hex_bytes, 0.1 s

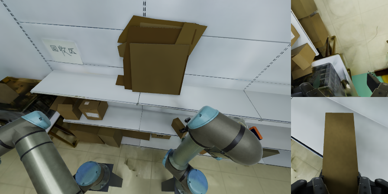R 385 987 441, -18 93 31, 91 4 41, 51. L -655 552 197, -41 88 23, -46 2 -89, 87. Camera 1184, 2 76 65, 100 -3 0

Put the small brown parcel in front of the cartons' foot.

7F97C67D081A7EE7C6DDD80080080080080080000D
